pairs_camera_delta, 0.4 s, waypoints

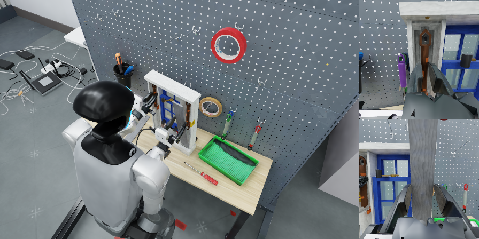R -1 7 957, 54 -83 15, 80 46 -38, 45. L -110 -109 1036, 58 -76 30, 80 46 -38, 14. Camera 1014, 0 -64 -77

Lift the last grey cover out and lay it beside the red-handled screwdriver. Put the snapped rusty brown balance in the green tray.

R: position x=-10 y=+7 z=-12 rotation rx=+0.1 ry=+0.0 rz=-0.1 grip=-45 | L: position x=-14 y=+13 z=-15 rotation rx=+0.6 ry=+0.2 rz=-0.2 grip=-14
